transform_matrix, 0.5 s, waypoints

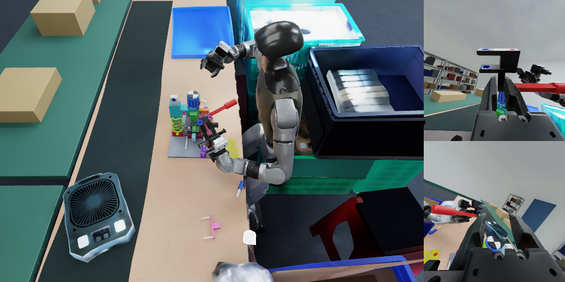R 235 -65 315, 32 92 24, 79 -40 47, 38. L 256 101 250, 42 -59 69, -88 -45 15, 10. Camera 260 737 948, -3 -61 -79, -100 5 0
right matrix: -0.524 0.788 0.323 0.235 -0.037 -0.400 0.916 -0.065 0.851 0.468 0.239 0.315; gripper: 0.038
left matrix: -0.224 -0.880 0.418 0.256 0.669 -0.451 -0.591 0.101 0.709 0.147 0.690 0.250; gripper: 0.010

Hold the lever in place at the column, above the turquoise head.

right matrix: -0.537 0.775 0.332 0.239 -0.019 -0.405 0.914 -0.066 0.843 0.485 0.232 0.316; gripper: 0.040
left matrix: -0.069 -0.829 0.554 0.278 0.758 -0.405 -0.512 0.094 0.649 0.385 0.656 0.253; gripper: 0.000
